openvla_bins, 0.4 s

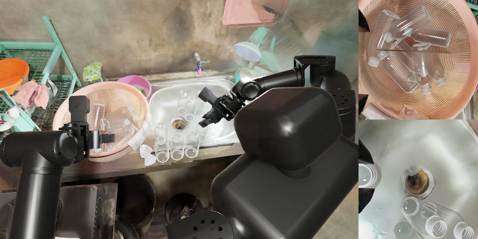R 118 8 1144, -42 31 86, 52 -70 50, 34. L -280 65 808, -5 4 100, 100 -4 5, 80. Camera 972, 2 -58 -81

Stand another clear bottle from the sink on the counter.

129 119 114 126 127 125 55 128 128 128 128 128 128 216
